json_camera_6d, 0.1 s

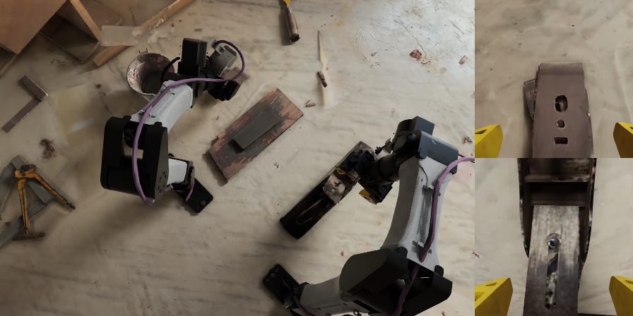R 303 61 705, -18 28 94, 68 73 -8, 71. L -43 -248 816, 44 -34 83, 76 64 -14, 81. Camera 820, 0 -23 -97
{"right": {"position": [0.303, 0.061, 0.705], "rotation": [0.709, -0.627, 0.323, 0.680, 0.728, -0.080], "gripper": 0.071}, "left": {"position": [-0.043, -0.248, 0.816], "rotation": [0.485, -0.693, -0.534, 0.758, 0.637, -0.138], "gripper": 0.081}}

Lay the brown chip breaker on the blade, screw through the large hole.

{"right": {"position": [0.351, 0.106, 0.670], "rotation": [0.738, -0.656, 0.162, 0.648, 0.755, 0.102], "gripper": 0.081}, "left": {"position": [-0.038, -0.243, 0.847], "rotation": [0.485, -0.691, -0.536, 0.753, 0.642, -0.147], "gripper": 0.081}}
